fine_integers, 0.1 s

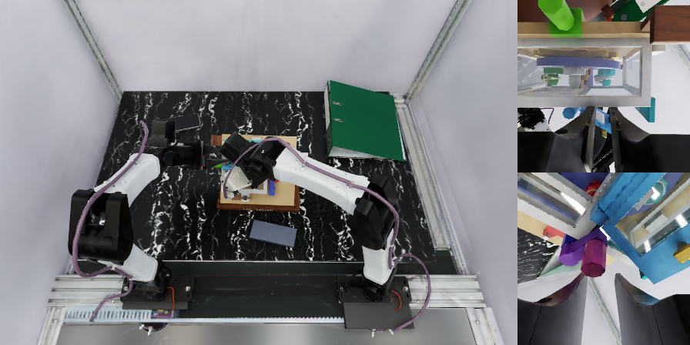R 326 -16 202, 57 -3 -82, 69 57 45, 29. L 345 125 181, 37 -73 -58, 82 -3 57, 16. Camera -178 10 968, 51 1 -86, 0 -100 -1
32595,-1621,20226,12005,22760,3309,2930,34473,12477,18126,17614,13018,-1860,1570

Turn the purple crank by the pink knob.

32178,-1601,20501,11780,22840,3338,3036,34476,12488,18129,17616,13012,-1850,1584
